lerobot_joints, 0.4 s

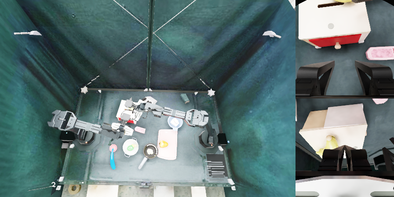R joints -18 29 -20 1 51 0, 161 111 126, 13 50 -85, -96 27 1, 0. L joints -8 -9 34 32 67 -95, 58 164 103, 48 -11 -87, -28 -96 -4, 37. Camera -239 21 1207, 43 -1 -90, 3 -100 3
{"right_j1.pos": -18.1, "right_j2.pos": 28.9, "right_j3.pos": -20.5, "right_j4.pos": 0.6, "right_j5.pos": 50.8, "right_j6.pos": -0.3, "right_grip.pos": 0, "left_j1.pos": -8.2, "left_j2.pos": -8.8, "left_j3.pos": 33.8, "left_j4.pos": 32.4, "left_j5.pos": 66.9, "left_j6.pos": -94.6, "left_grip.pos": 67}

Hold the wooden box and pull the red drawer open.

{"right_j1.pos": -18.1, "right_j2.pos": 28.9, "right_j3.pos": -20.5, "right_j4.pos": 0.6, "right_j5.pos": 50.8, "right_j6.pos": -0.3, "right_grip.pos": 0, "left_j1.pos": -7.0, "left_j2.pos": -8.3, "left_j3.pos": 37.2, "left_j4.pos": 36.2, "left_j5.pos": 64.5, "left_j6.pos": -101.6, "left_grip.pos": 66}
